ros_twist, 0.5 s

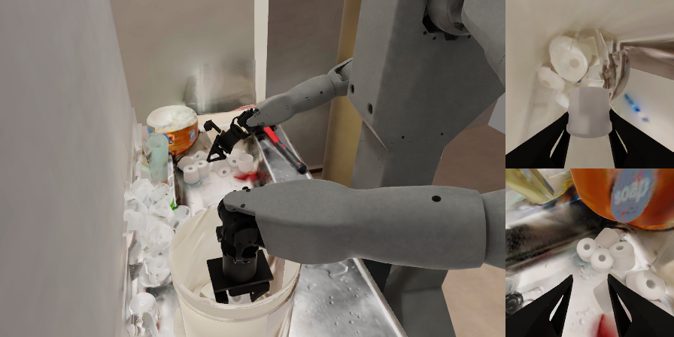R 517 -377 109, 68 -14 -72, -29 -95 -9, 56. L 505 409 302, 3 -3 -100, -99 -13 -2, 48. Base. Camera 546 842 909, -12 -81 -58, -99 15 0

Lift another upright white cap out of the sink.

right_twist: {linear: {x: 0.014, y: -0.033, z: -0.043}, angular: {x: -0.08, y: 0.07, z: -0.07}}
right_gripper: {position: 0.057}
left_twist: {linear: {x: 0.008, y: 0.018, z: -0.025}, angular: {x: 0.12, y: 0.01, z: -0.14}}
left_gripper: {position: 0.006}
cmd_vel: {linear: {x: 0.000, y: 0.000}, angular: {z: 0.000}}
